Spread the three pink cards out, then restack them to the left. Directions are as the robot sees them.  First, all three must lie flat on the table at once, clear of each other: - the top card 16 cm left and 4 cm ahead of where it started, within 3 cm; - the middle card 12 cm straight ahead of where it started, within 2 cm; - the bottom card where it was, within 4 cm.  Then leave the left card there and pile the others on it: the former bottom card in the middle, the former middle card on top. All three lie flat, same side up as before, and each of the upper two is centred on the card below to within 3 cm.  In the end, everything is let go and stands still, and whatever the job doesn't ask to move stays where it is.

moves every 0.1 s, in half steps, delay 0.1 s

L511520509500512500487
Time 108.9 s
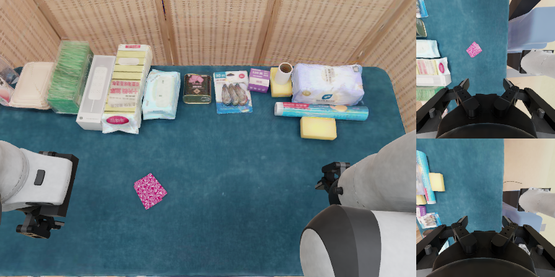C568 R556641270497600497496497400085e554556153 L429643275500600499497499400085e428556158

L521540516500526500487
L535566526500534500491
L543586529499536498500
L544596531497534500500
L544600531497532500500
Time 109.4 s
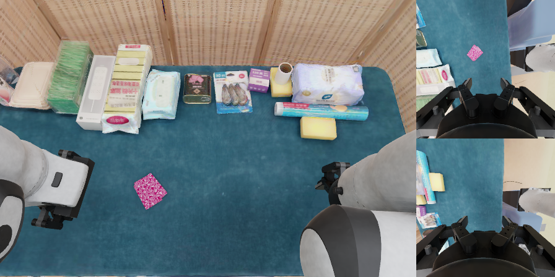C568 R556641270497600497496497400085e554556153 L433648278500600500485500401072e427554161

L543600532497532500500
L541598530497532500500
L541598530497532500500
L541598530497534500500
L543598529497532500500
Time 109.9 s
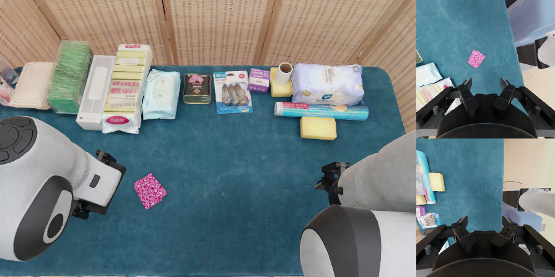C568 R556641270497600497496497400085e554556153 L441665284500600500465500406072e427549178

L542600528497532500500
L542602528497532500500
L540600529497532500500
L540602529497532500500
L540602532499532498500
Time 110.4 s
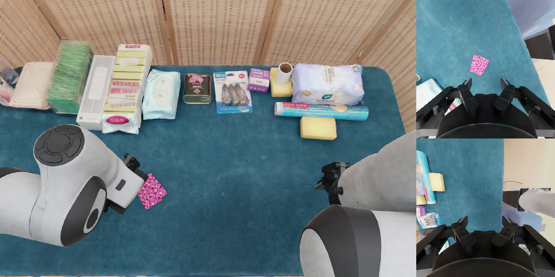C568 R556641270497600497496497400085e554556153 L447679288499600500449500414072e429548194

L538600533499532498500
L536602530497532500500
L532596528497528500500
L528588524497526500500
L524576522497522500500
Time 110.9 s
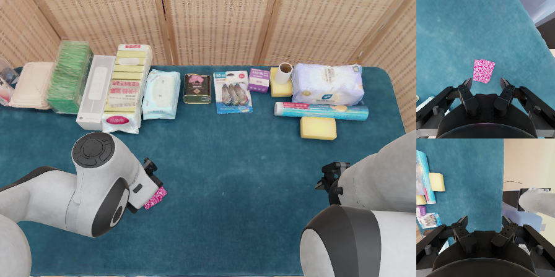C568 R556641270497600497496497400085e554556153 L453697292499600501433500426072e434551214

L518560519499518498500
L514550514499512498500
L512542511499508498500
L509538508
L508534506
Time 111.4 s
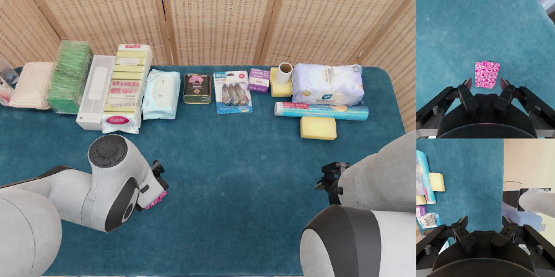C568 R556641270497600497496497400085e554556153 L455706294500600500428500431072e437555224

L508534506
L508532506
L508532506
L507528505
L507522505
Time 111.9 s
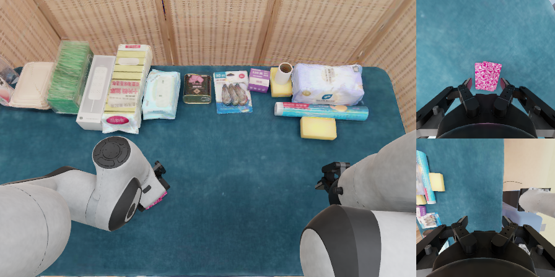C568 R556641270497600497496497400085e554556153 L455709295500600500427500431072e438556228

L507516505
L507512505
L507512502
L507512502
L506512500
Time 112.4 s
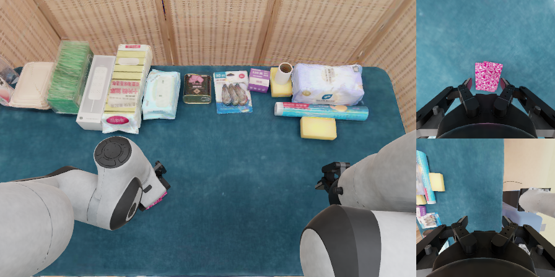C568 R556641270497600497496497400085e554556153 L455710295500600500427500431072e438557229

L506512500
L506512500
L506512500
L506512500
L506510500
L504508502
L503504503
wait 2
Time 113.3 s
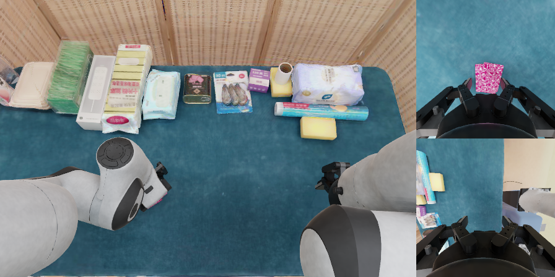C568 R556641270497600497496497400085e554556153 L456712295500600500426500432072e439558231

hold
hold
hold
hold
L500506500
L500512500
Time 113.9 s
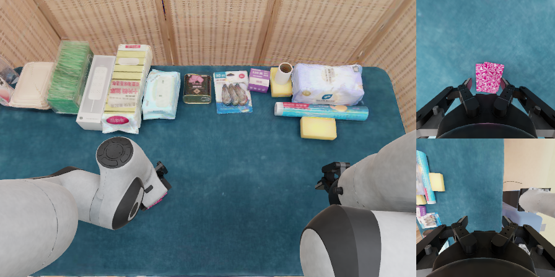C568 R556641270497600497496497400085e554556153 L456712295500600500426500432072e439558231

L501518502
L500522503
L500522503
L500516503
L500508503
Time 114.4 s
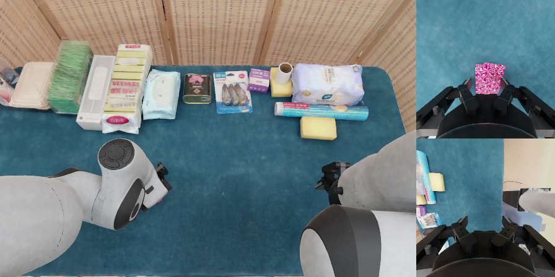C568 R556641270497600497496497400085e554556153 L456714295500600500426500432072e439559233

L500502503
hold
hold
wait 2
L500500500500500500473
L500500500500500500473
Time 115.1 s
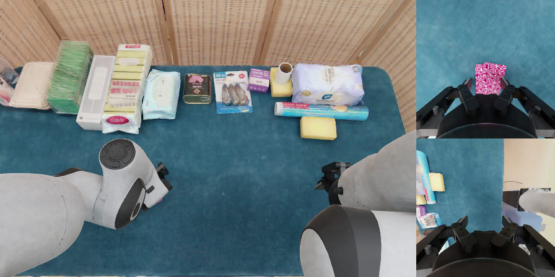C568 R556641270497600497496497400085e554556153 L456715296500600500426500432072e440560234

L500500500500500500477
L500500500500500500487
L499502498500500500493
L499502498500500500493
L499502498500500500492
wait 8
L483482501500506500490
L468464506500510500490
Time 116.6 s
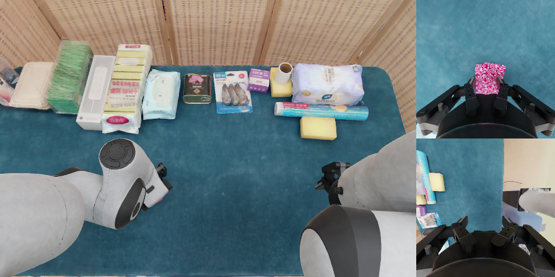C568 R556641270497600497496497400085e554556153 L456715296500600500426500432053e439560234

L442458512500512500490
L419452516500512500490
L408450515498512501490
L431456506497508503490
L431464506496508501490
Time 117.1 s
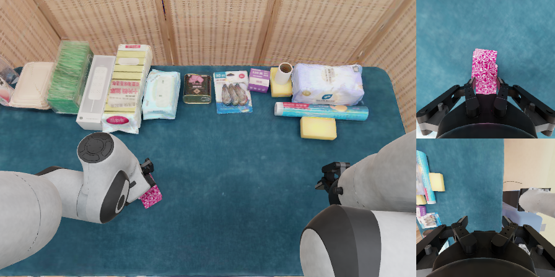C568 R556641270497600497496497400085e554556153 L445712300500600501422501438053e435559233

L430470507496510501490
L415476512496510501490
L432478510496508501490
L429484513496508501490
L437492512496508501490
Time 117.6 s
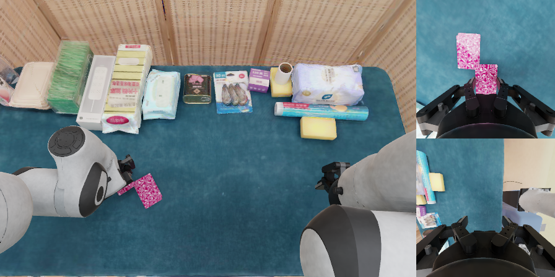C568 R556641270497600497496497400085e554556153 L431710302500600502418501442053e430558232

L438498513496508501490
L441502514496506501490
L451504513494504500490
L463508513
L474510509
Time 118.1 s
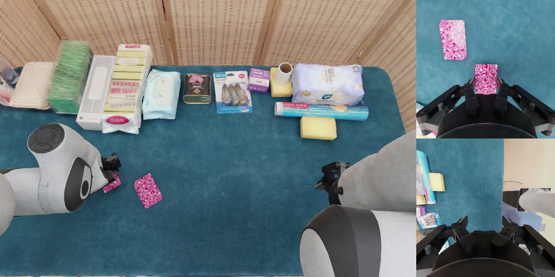C568 R556641270497600497496497400085e554556153 L421711304500600502416501446053e426559234

L481512508
L485512507
L485510507
L484510509
L483508511
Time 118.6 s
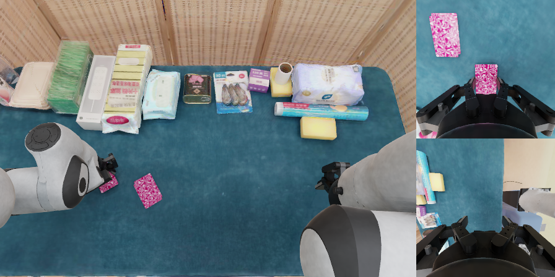C568 R556641270497600497496497400085e554556153 L418714304500600500416500446053e425561237

L486504512
L489500512
L492498509
L492494509
L494494508
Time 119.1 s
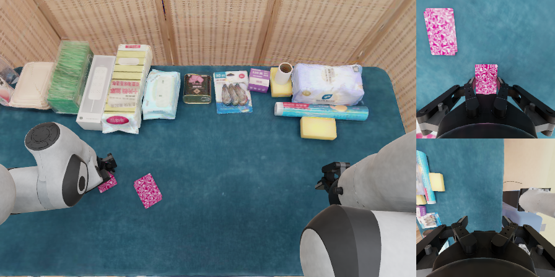C568 R556641270497600497496497400085e554556153 L417716305500600499416500446053e424562238

L494494505
L495496504
L497496503
L497496503
L495496504
L495496504
L495496504
L495494504
L495494504
L497496503
L497496500
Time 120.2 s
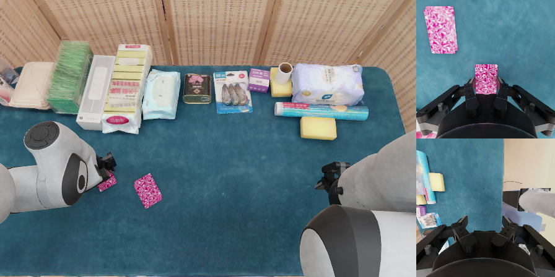C568 R556641270497600497496497400085e554556153 L416715306500600500416500446053e424562239

L497496500
L497496500
L497496500500500500519
L497496500500500500519
L497496500500500500519
L497496500500500500509
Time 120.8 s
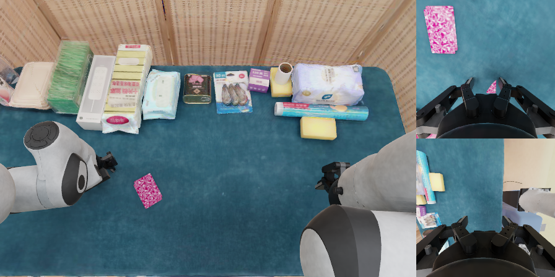C568 R556641270497600497496497400085e554556153 L416715306500600500416500446067e424562238

L497496500
L498496501
L498496501
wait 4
L513480494
L526462491
L555454482
L580450471
L595454461
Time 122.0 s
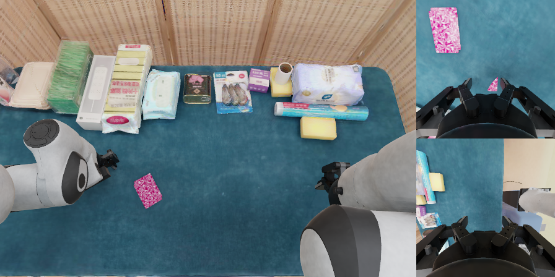C568 R556641270497600497496497400085e554556153 L418713307500600501415501447072e425561237

L603464452
L604474449
L598480448
L591490449
L582494454
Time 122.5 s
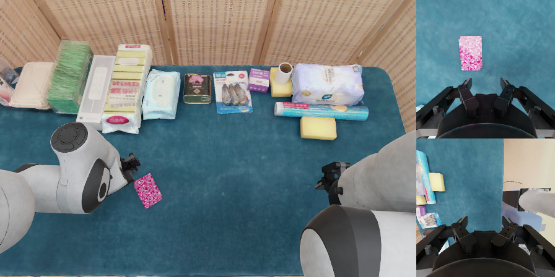C568 R556641270497600497496497400085e554556153 L435709303501600501415501447072e431558232

L570498459
L557498465
L544498471
L533502477
L526506481
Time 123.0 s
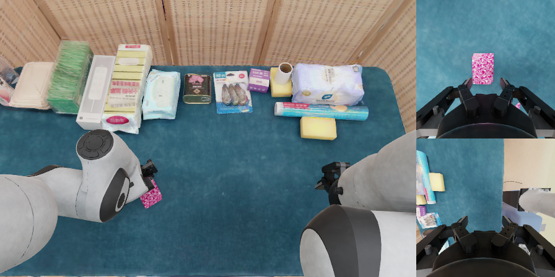C568 R556641270497600497496497400085e554556153 L448710298502600499415501447072e435557231

L521508482
L520512483
L521514485
L521518485
L522518486
